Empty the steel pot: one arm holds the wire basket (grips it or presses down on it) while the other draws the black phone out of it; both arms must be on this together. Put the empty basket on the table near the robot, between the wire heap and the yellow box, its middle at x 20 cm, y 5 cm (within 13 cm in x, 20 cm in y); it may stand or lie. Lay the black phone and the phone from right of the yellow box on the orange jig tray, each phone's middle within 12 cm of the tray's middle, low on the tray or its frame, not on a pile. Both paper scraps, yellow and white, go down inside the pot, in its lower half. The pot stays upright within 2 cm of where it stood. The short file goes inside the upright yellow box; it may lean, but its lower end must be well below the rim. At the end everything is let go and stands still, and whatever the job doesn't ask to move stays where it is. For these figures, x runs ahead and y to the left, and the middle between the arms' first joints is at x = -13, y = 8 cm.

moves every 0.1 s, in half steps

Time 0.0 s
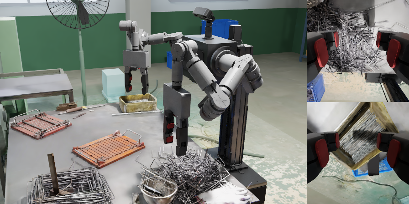C520 R468679800501600501410500543106e471610852 L521679591499600501464498593106e564616567

L496488492
L493474485
L479454465499498504500e513436477
L471438445496496505500e518420475
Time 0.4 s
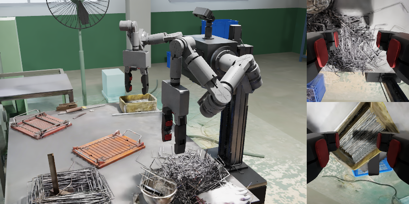C520 R468679800501600501410500543106e471610852 L518673586498600501464498593106e565610565

L460442417492490510500
L453454402490488516500
L448474385485482522500
L447490378482478525500
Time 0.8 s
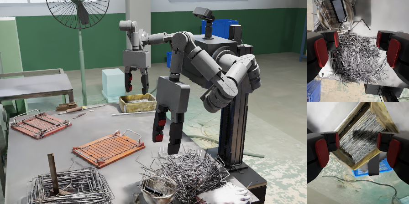C520 R468679800501600501410500543106e471610852 L508665565486599492454501589106e570603561

L446496374482476525500
L446496374482476525500
L452496387483478524500
L457496401484482522500
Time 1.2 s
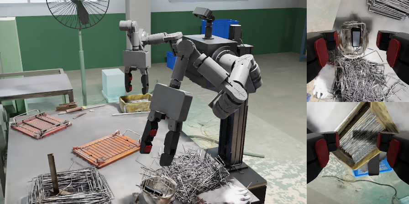C520 R468679800501600501410500543106e471610852 L497665541472593476440502580106e578606557

L471498434488488515500
L483498460495492509500
L492498482e499512502
L498496493e497510503
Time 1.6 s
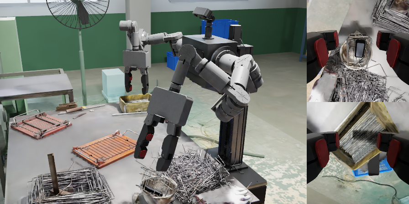C520 R468679800501600501410500543106e471610852 L494665533468590471436502576106e581609556

hold
hold
hold
L500508504
L500520506498502499500
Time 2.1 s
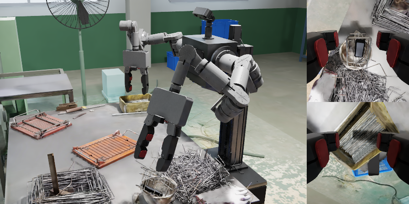C520 R468679800501600501410500543106e471610852 L494666533468590471436502577106e581611557

L498540506498504499500
L498554506
L500564504500502500500
L499564502
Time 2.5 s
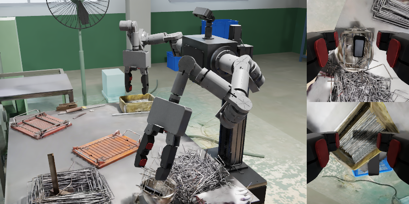C520 R468679800501600501410500543106e471610852 L494678535467590471438503578106e584617557

L500554500
L500544500
L500528500
L502516501
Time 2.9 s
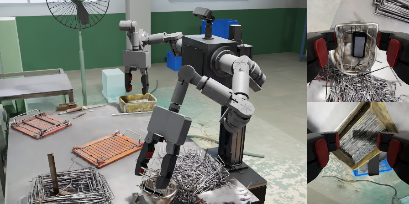C520 R468679800501600501410500543106e471610852 L494686535468590471438503578106e587622557

L500504500
hold
hold
hold
L500500500502500501460
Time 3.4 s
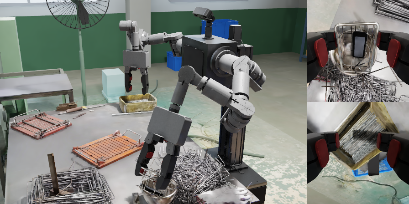C520 R468679800501600501410500543106e471610852 L494686535467590471438502578093e587622557

L500500500502502501460
L500498500499502502460
L498498499499500502460
L501500498500500500460
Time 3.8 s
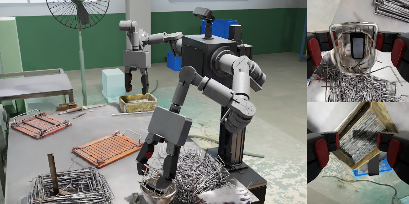C520 R468679800501600501410500543106e471610852 L494686535467590472438502579065e588622557

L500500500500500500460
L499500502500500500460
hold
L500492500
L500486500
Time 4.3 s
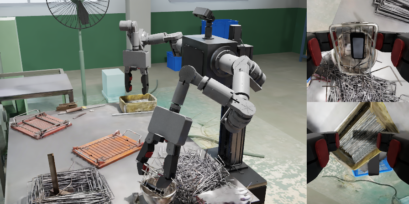C520 R468679800501600501410500543106e471610852 L494685535467590472438502579065e587621557

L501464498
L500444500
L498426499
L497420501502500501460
